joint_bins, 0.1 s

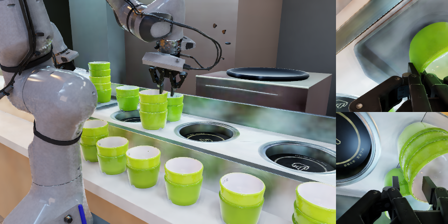R joints 0 -16 2 -145 25 142 -36, 492 -286 142, 25 26 -93, -37 92 16, 40. L joints -6 -14 -9 -157 -7 165 28, 468 229 76, 37 -9 -93, 60 78 16, 6. Camera -308 -920 345, 76 60 -27, 62 -79 0

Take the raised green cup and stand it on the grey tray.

128 129 128 128 129 130 127 115 128 129 128 128 128 130 128 0
